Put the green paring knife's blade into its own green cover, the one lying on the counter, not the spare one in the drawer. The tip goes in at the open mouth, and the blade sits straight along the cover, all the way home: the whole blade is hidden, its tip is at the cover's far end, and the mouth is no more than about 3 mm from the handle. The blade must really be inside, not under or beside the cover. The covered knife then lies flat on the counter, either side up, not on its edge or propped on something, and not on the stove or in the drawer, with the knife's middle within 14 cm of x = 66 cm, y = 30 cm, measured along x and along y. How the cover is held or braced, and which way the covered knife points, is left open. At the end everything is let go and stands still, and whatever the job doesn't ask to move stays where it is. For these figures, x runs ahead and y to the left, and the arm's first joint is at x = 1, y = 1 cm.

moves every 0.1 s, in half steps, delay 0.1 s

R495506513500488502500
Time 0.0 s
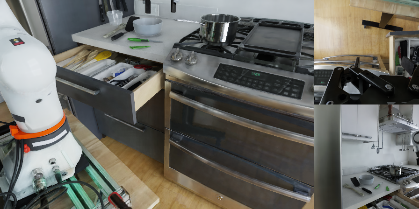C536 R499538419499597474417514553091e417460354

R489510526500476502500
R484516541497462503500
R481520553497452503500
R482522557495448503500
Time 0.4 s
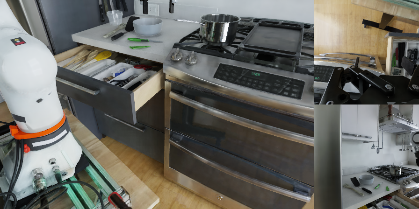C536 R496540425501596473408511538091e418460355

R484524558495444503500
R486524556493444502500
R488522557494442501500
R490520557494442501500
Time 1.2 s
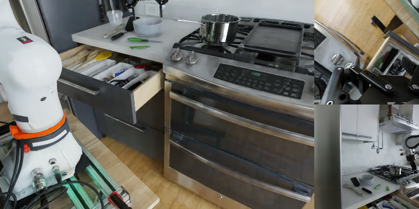C536 R488547441511595472401508487091e420460361

R491516564492442498500
R491516564492444498500
R490516566492444498500
R490516567494442499500
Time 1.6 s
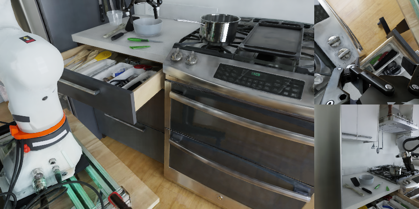C536 R485551449519594473408507461091e421460364

R492514568494442499500
R492514568493442496500
R489514569493442496500
R489514571493442496500
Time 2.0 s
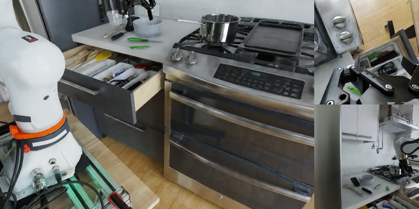C536 R481554459527593477425506434091e422461368

R487516571493442496500
R489514571495444497500
R489516571495444495500
R489514571495444495500
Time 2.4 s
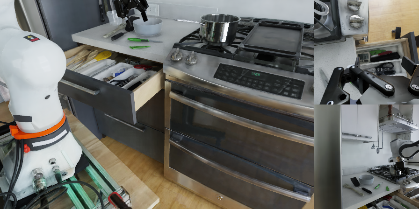C536 R478557467533593482443504418091e423461371

R487516571495442495500
R485516570495442495500
R483518568496442493500
R483518568496442493500
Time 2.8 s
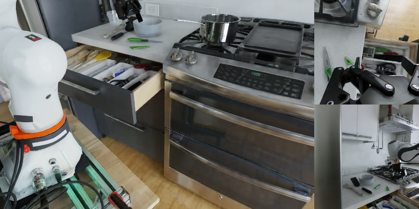C536 R475560477539592490468503405091e423462374

R482520566496442493500
R482520566496442493500
R483520562496446493500
R489514547498460493500
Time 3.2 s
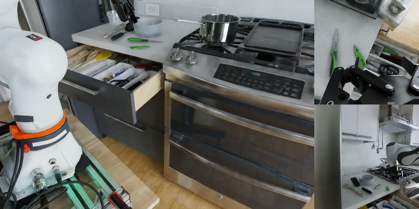C536 R471564487543590500498501400091e424463377

R490512541499464494500
R491508535499468496500
R492506533499470496500
R493506529499472496500
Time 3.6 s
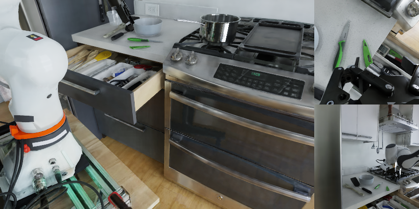C536 R469566491544590506512500401091e424464379

R493504527501476496500
R494504525501478496500
R494504523501480496500
R494504523501480496500
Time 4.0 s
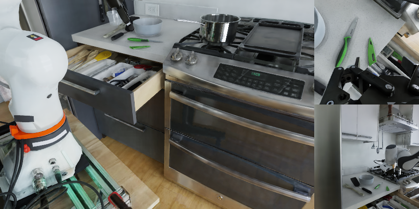C536 R468567494544589510521500402091e424464379

R495504521501482496500
R496502516501486496500
R498500510500490498500
R500498508500494498500
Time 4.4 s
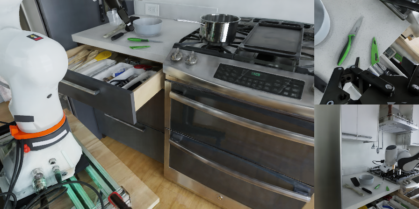C536 R468568496544589512526500403091e425464380

R501498506
R501496506
R501498506
R499498504
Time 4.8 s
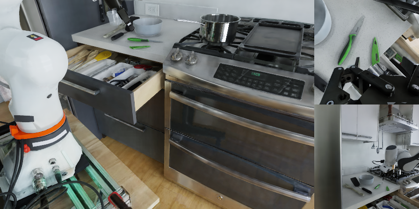C536 R468567496545589513527500404091e425464380

hold
hold
hold
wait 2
R506512499498500508460
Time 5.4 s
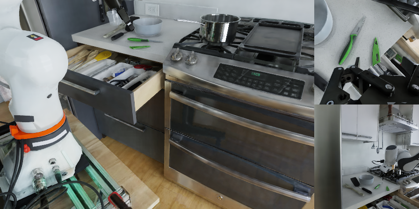C536 R468567497545588513528500404091e425464380

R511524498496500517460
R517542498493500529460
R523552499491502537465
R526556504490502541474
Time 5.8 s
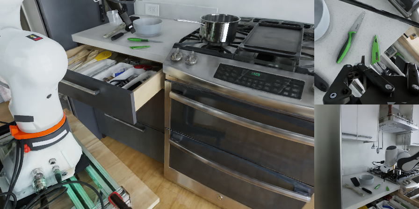C536 R469572495536593510529499404061e427465382

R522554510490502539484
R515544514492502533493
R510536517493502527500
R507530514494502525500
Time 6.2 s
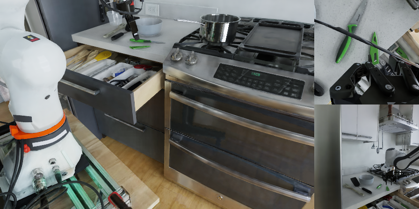C536 R472579495522597506529500404044e431467386

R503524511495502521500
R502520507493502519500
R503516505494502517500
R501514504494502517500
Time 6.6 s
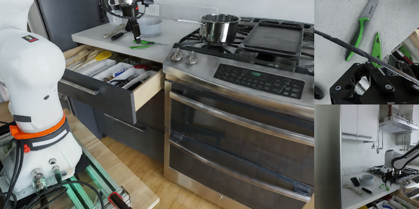C536 R473583496515599505529501404044e434469389

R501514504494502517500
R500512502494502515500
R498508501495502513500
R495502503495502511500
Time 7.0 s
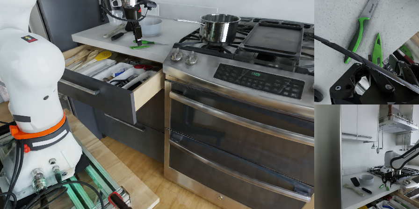C536 R474586496510599504529500404044e436470391

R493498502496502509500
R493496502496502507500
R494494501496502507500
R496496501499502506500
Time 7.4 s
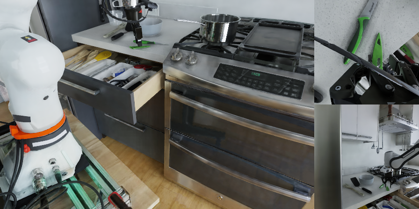C536 R474586496509600502529500404044e436471391

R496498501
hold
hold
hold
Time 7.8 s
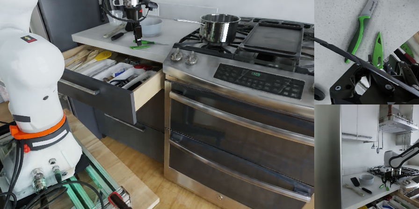C536 R473585497507600502528500404044e436471392

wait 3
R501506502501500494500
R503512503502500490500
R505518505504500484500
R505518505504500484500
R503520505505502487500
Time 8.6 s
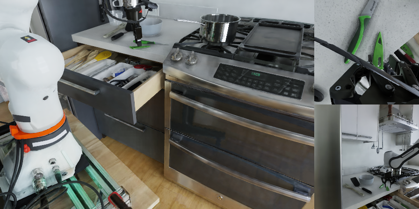C536 R474587497509600502529499404044e437471392

R501522502504502491500
R504516501504504491500
R504516499504504493500
R504514499504504493500
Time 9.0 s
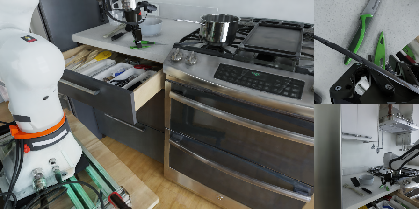C536 R473589497510600502530499404044e437472393

R504510499504504493495
R504508499504504491495
R504506499504504491500
R504506499504504491500
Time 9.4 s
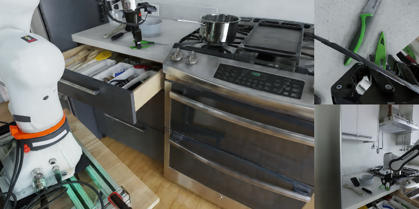C536 R473589497510599502529499404038e437472393

R504506499504502493500
R502504499504502493500
R503502497
R501502494
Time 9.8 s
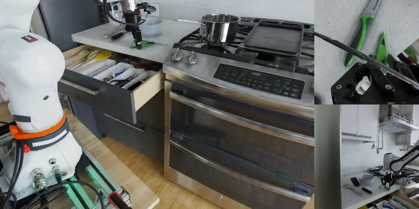C536 R474590498513599504529500404038e437472393

R502502492
R502502492
R502502492
R502502492
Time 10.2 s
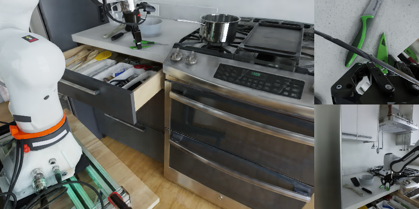C536 R474590498514599505528501404039e436472393

R501502494
R501502496
hold
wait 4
R500502498498500501461
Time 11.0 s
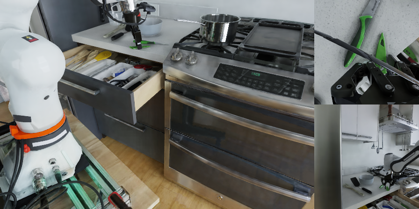C536 R474590498514599505528501404038e436471393

R500502498498500501461
R499502498498500501463
R499504496498500501473
R499504498498500501475
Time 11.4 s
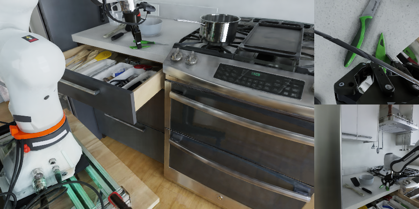C536 R474590498514599505528501404026e436471393

R499504498498500501475
R499504498498500501475
R499504498
R499504498
R499504498
R499504498
R499504498
R499504498
R499504498
R499504498
R499504498
R499504498
R499504498
R499504498
R499504498
R499504498
R499504498
R499504498
R499504498
R507486498498506501490
R514470495498512501490
R525462498500524502490
R536454505502532500490
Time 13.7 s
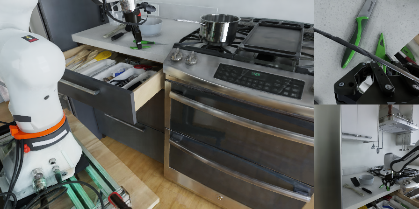C536 R476589495514599501522498402026e436471392

R544452513504542501490
R547454518506546501490
R551462521508550502490
R552474523507552504490
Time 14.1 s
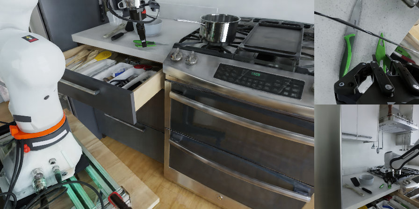C536 R484585493516599497499497400026e438472393

R552484525507554504490
R551492527507554506490
R548498530507550506490
R544500531507546506490
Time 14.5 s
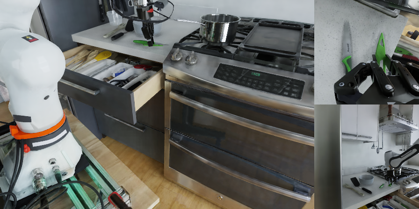C536 R491585491516599494477498403026e440473394

R529496534507532504490
R522498534507526504490
R517498533507522504490
R513498530507520504490
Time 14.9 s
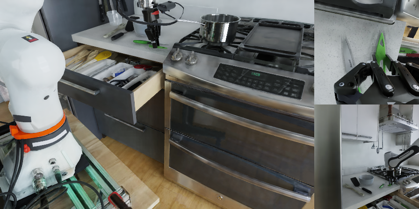C536 R496588491515599492463498407026e442476397

R511498530507516506490
R509500531505514505490
R507498531505510505490
R505498532507508504490
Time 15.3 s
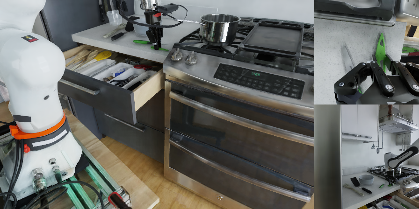C536 R498589491514599491456498410026e443477398

R503500532507506504490
R501502529507504504490
R501504529507504504490
R501502529507504504490
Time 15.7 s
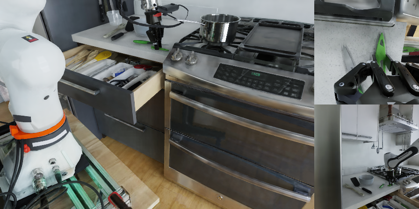C536 R498589492514599491455498411026e443477399

R501502529507502504490
R501502529507502504515
R501502529507502504515
R501502529505502503515
R501502523505500503508
